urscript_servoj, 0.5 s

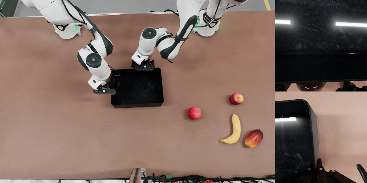R joints 25 27 11 -115 -3 144 39, 492 -152 71, 1 5 -100, -1 -100 -5, 5. L joints -39 28 -15 -124 16 158 -68, 337 37 23, 5 -11 -99, 3 -99 11, 89. Camera 863 31 1046, -34 -2 -94, 0 100 -2
servoj([0.4424, 0.4627, 0.1886, -1.9995, -0.0496, 2.5059, 0.6732]) # right
rq_move(242) # right
servoj([-0.6880, 0.4953, -0.2693, -2.1614, 0.2722, 2.7524, -1.1876]) # left
rq_move(1) # left

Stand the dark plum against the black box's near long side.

servoj([0.4412, 0.4764, 0.1894, -1.9985, -0.0483, 2.5151, 0.6694]) # right
rq_move(255) # right
servoj([-0.6848, 0.4640, -0.2752, -2.1788, 0.2638, 2.7302, -1.1887]) # left
